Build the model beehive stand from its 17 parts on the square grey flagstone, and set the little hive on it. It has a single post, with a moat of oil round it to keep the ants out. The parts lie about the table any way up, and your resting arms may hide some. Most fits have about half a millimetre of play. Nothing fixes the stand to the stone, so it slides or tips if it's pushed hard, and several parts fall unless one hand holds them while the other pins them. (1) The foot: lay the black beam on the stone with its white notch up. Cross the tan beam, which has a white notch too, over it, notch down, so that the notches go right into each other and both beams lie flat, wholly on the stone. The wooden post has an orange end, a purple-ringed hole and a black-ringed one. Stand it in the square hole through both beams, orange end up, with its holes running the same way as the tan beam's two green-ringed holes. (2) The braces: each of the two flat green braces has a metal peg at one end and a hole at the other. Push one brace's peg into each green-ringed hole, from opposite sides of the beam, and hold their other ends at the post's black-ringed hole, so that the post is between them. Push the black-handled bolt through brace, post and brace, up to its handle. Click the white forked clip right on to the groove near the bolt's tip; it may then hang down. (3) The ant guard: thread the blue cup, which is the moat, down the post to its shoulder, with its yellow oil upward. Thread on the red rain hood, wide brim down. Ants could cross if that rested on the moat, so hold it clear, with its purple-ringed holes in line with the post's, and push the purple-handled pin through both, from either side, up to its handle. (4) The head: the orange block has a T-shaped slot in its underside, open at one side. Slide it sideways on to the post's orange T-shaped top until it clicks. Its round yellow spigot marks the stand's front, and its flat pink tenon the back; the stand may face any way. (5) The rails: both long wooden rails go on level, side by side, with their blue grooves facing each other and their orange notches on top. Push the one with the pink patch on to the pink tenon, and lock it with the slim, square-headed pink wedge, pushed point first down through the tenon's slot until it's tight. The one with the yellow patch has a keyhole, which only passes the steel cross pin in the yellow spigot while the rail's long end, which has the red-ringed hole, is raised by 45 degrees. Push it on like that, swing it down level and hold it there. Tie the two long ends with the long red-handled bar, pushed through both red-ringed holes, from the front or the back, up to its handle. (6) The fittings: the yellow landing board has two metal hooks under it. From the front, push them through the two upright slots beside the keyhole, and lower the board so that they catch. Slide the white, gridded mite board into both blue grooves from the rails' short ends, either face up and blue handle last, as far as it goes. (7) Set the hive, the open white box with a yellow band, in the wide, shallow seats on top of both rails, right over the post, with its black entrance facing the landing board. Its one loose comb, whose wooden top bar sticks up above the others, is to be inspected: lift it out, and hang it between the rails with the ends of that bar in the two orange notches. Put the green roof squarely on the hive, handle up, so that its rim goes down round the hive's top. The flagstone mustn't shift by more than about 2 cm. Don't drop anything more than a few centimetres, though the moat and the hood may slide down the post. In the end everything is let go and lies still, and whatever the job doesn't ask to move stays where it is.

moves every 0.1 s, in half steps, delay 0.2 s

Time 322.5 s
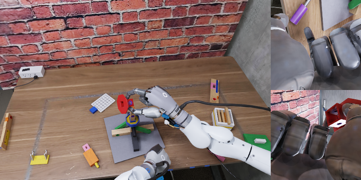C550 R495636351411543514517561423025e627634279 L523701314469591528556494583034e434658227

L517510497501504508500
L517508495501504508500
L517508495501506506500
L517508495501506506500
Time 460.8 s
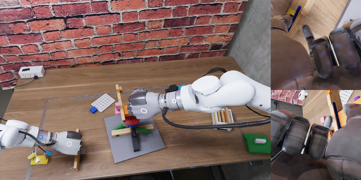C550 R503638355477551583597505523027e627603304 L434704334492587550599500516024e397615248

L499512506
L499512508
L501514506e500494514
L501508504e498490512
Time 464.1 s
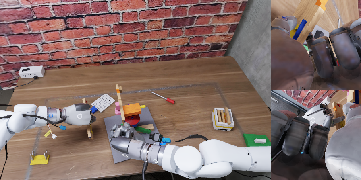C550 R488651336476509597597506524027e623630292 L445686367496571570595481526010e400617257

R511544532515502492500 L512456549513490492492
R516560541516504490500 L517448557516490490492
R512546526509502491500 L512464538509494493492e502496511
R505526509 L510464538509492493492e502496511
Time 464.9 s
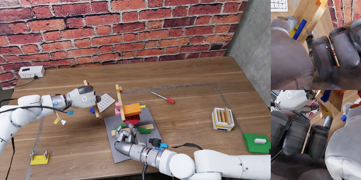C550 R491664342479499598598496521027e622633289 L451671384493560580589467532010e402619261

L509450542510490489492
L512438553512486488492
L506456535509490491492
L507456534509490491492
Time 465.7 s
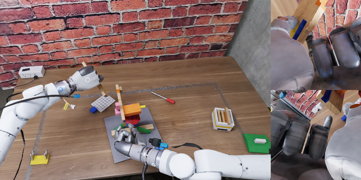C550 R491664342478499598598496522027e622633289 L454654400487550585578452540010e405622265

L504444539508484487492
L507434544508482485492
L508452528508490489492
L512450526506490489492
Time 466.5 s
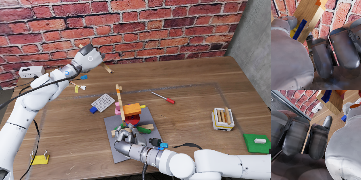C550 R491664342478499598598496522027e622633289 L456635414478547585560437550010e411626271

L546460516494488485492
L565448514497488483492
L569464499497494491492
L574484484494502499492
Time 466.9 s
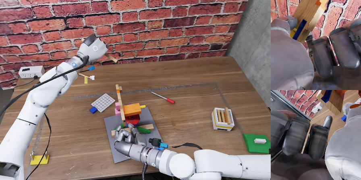C550 R491664342478499598598496522027e622633289 L462628418475551582549433556010e415628275

L579496476493506503492
L555496483495504503492
L554504478497506506492
L557510471498508510492
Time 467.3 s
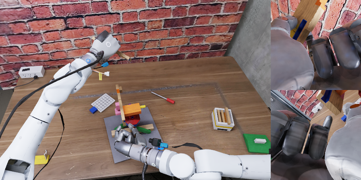C550 R491664342478499598598496522027e622633289 L475625416475554580548435559010e419630278

L573516463498512512492
L553512474497510508492
L549514471498510510492e496494501
L550516464500510514492
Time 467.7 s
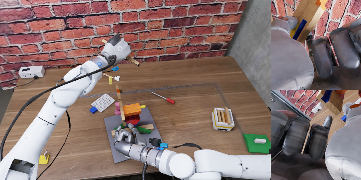C550 R491664342478499598598496522027e622633289 L486627411476554580555439558010e420630278

L562520455501514518492
L544516469500510512492
L540518468500510514492
L541522460503512519492
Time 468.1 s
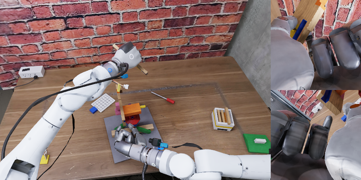C550 R491664342478499598598496522027e622633289 L495631404477553582564445554010e420630278

L555528450502516523492
L534520467502510514492
L532520467502512514492
L533526457505514521492
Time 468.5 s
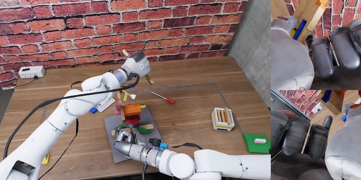C550 R491664342478499598598496522027e622633289 L504635397477549584574453548010e420630278

L540530452504516523492
L537534449506516525492
L531536448508516528492
L525530457505514521492
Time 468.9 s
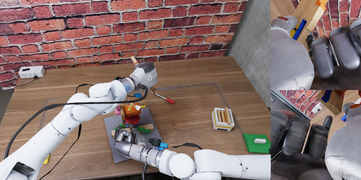C550 R491664342478499598598496522027e622633289 L510640390478543588584462540010e419630278

L521530459504514523492
L515530460508514526492
L514528462507512521492
L509524467505510519492
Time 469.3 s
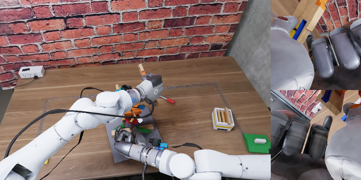C550 R491664342478499598598496522027e622633289 L514647382480535591592476530010e418629277

L507520471505508517492
L504518474504508515492
L504516478504506513492
L500510486503504509492
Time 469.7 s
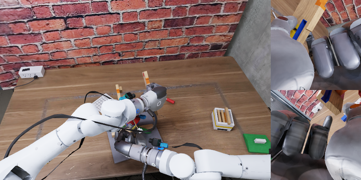C550 R491664342478499598598496522027e622633289 L516651376482529594596487523010e417628277

L496506489
L487502494
L485502493502502502492
L485500493
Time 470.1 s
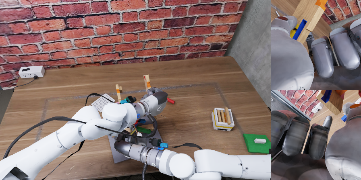C550 R491664342478499598598496522027e622633289 L516653373482527595597491521010e416628276

L487500494
L492498497
hold
hold
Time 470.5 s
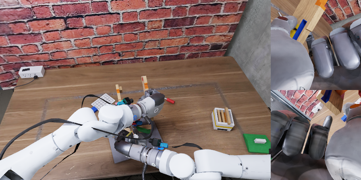C550 R491664342478499598598496522027e622633289 L513654372483527595598492520010e414627274

hold
hold
hold
hold
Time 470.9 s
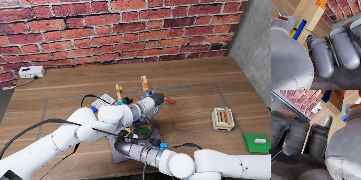C550 R491664342478499598598496522027e622633289 L513654372483526595598492520010e413627274

R498498512500502502500
R495498519
R496498524
R497498516
R498498514
R498500514
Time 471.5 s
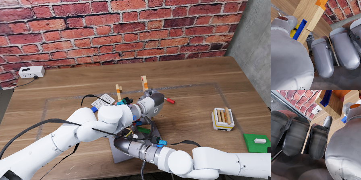C550 R490664345479499598598497521027e621633290 L513654372483526595598492520010e413627274

R497500516
R497498516
R497498516
R500498512
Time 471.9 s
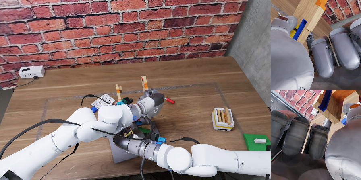C550 R489664348479499598598497521027e620633291 L513654372483526595598492520010e413627274

R501500506500502500472
R500500502498502500472
R500500502500500500491
R502500502500500500491
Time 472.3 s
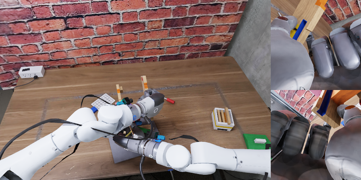C550 R489664349479499598598497521011e620633292 L513654372483526595598492520010e413627274

R502500500500500500491
hold
hold
hold
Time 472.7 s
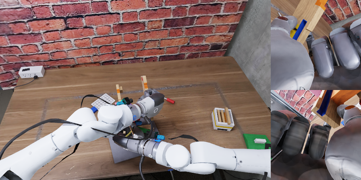C550 R489664350479499598598497521011e620633292 L513654372483526595598492520010e413627274

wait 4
L502500498500504502493
L503502494500508502493
L494502497500506502493
L488502498
L490500500
L492498499
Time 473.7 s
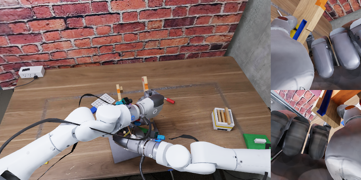C550 R489664350479499598598497521011e620633292 L513654371486527595598493516010e412626273

L492500499
L490500498
L490500498
L490502500
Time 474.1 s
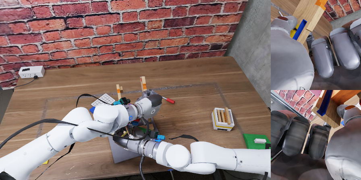C550 R489664350479499598598497521011e620633292 L511654371486526595598493516010e411625272

L490502500
L488502500
L484502499
L482502499
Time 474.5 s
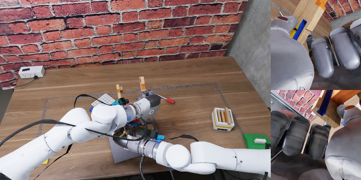C550 R489664350479499598598497521011e620633292 L510654370487527596598492516010e410624271

L486504500
L486502500
L484502499
L488502500
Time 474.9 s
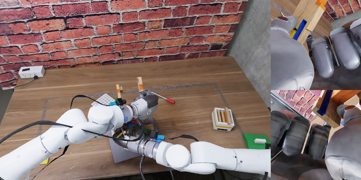C550 R489664350479499598598497521011e620633292 L508654370487527596598492516010e408623269

L490502500
L490502500
L492502501
L494502501
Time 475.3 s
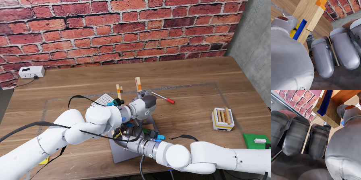C550 R489664350479499598598497521011e620633292 L506654370487527596598492516010e407623268

L493502503
L493504503
L495502503
L495502503
L495502503
L496504501
L496504501
L495502503
L495502503
L496502501
L496504501
L496502501
L496502501
L496502501
L496502501
L496502501
L496502501
L496502501
L498502502
L497506504488500498493
L497510508474500496493
L496510510470502495493
L496510510470502495493
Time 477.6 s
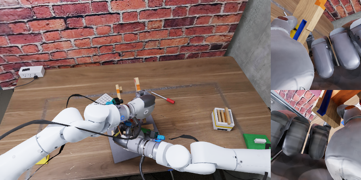C550 R489663349479499598598497521011e620633292 L505654370487532594598492516010e407622269

L496510510468500495493
L496512510468500495493
L499512508470502495493
L499512508470502495493
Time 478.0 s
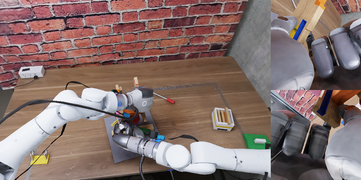C550 R489663349479499598598497521011e620633292 L505656371490552585598491518010e410618277

L499512506468500495493
L499514506468500495493
L499514506468502495493
L499514504469502493493
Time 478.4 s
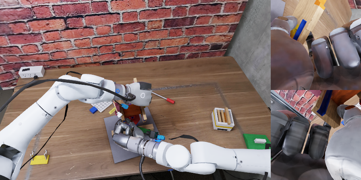C550 R489663349479499598598497521011e620633292 L505658372493570571598490519010e414615284

L499514504469500493493
L500514502468500495493
L500510502482500499493
L498506502e502482511
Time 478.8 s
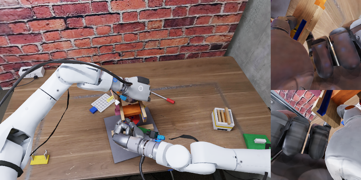C550 R489663349479499598598497521011e620633292 L505660372498584554597489520010e420611292

L498504500e496488501
L498504500
L498504500
L498504500
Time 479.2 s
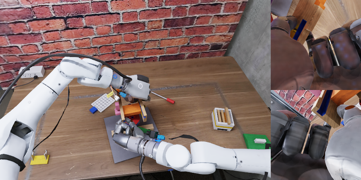C550 R489664350479499598598497521011e620633292 L505660372498587550597490521010e421608294

L498504500
L498504500
R500500500500500500518 L498504500
R500500500500500500518 L500504500
R500500500500500500513 L500504500
R497502495
R497502493
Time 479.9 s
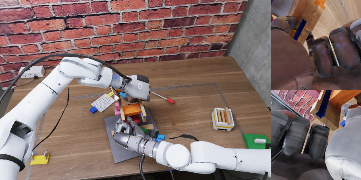C550 R489663350480499598598497520023e620633292 L505661372497586550597491521010e421608294

R497500495
R497500495
R499512484
R500522476
R503528470
R501518480
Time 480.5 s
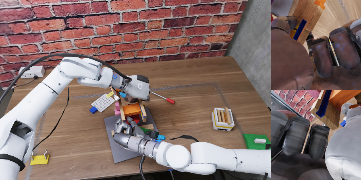C550 R489664349480498598598497520023e620633292 L505661372497587550597491521010e421608294

R501514484
R501512484
R501516482
R501516484
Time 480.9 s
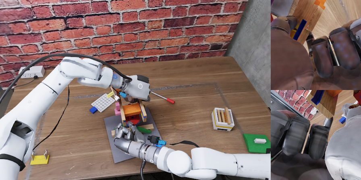C550 R490667346480498598598497520023e621634290 L505661372497587550597491521010e421608294

R501514484
R501514484
R500512486
R499508492
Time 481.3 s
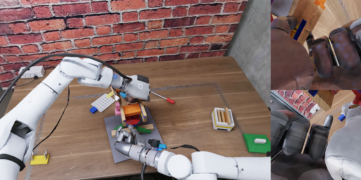C550 R491669344480498598598497520023e621635288 L505661372497587550597491521010e421608294

R499504496
R499502496
R497500495
R497500495
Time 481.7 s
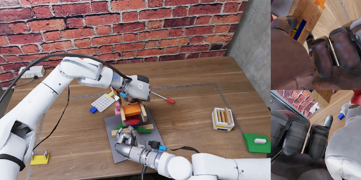C550 R491671343480499598598497520023e622635287 L505661372497587550597491521010e421608294

R497500495
R497500495
R497500495
R499500496
R499500496
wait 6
R521486485492508511510
R543472471484514522510
R537474472489510518506
R538480480487512518500
R547480485482516523500
